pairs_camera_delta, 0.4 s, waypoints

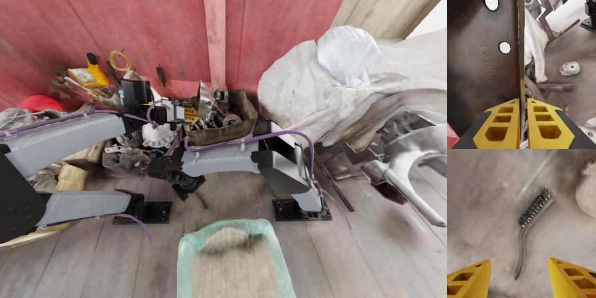R -130 162 550, -8 51 86, 68 -61 42, 56. L -99 -117 479, 96 -2 29, 0 100 6, 4. Camera 618, -1 -54 -84

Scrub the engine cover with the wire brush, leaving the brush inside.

R: position x=+27 y=+20 z=+1 rotation rx=-4.0 ry=+7.5 rz=-1.5 grip=-1 | L: position x=+0 y=+0 z=-1 rotation rx=+0.4 ry=-0.1 rz=-0.1 grip=-4
